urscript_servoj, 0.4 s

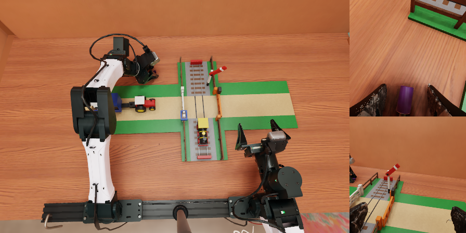R joints 7 2 0 -2 1 -2, 245 -226 183, 99 9 -5, 9 -99 5, 96. L joints -3 145 113 -34 38 52, 555 117 14, 29 -63 -71, -90 -44 2, 51. Camera 61 35 795, 34 -1 -94, -3 -100 0
servoj([0.1154, 0.0274, 0.0057, -0.0303, 0.0110, -0.0432]) # right
rq_move(1) # right
servoj([-0.0571, 2.5295, 1.9711, -0.5859, 0.6618, 0.9125]) # left
rq_move(120) # left

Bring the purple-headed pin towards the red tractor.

servoj([-0.0592, 2.5238, 1.9610, -0.5718, 0.6613, 0.9127]) # left
rq_move(225) # left
